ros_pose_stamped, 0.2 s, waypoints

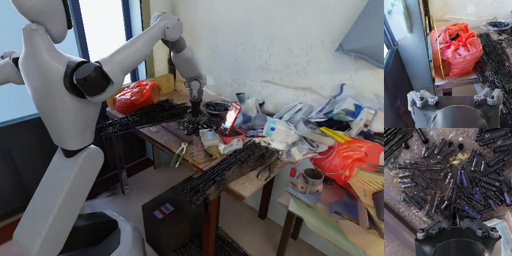R 549 -286 13, 10 5 -99, 41 -91 -1, 11. L 300 437 220, 74 -33 -58, -40 -92 1, 90. Camera -518 -931 681, 75 47 -47, 53 -85 0
right_pose: {position: {x: 0.5491, y: -0.2861, z: 0.0133}, orientation: {x: -0.976, y: -0.211, z: -0.052, w: 0.015}}
right_gripper: {position: 0.0115}
left_pose: {position: {x: 0.2997, y: 0.4375, z: 0.2197}, orientation: {x: 0.871, y: -0.179, z: 0.447, w: 0.097}}
left_gripper: {position: 0.0898}

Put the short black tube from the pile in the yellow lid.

right_pose: {position: {x: 0.5505, y: -0.2870, z: 0.0132}, orientation: {x: -0.976, y: -0.212, z: -0.053, w: 0.009}}
right_gripper: {position: 0.0068}
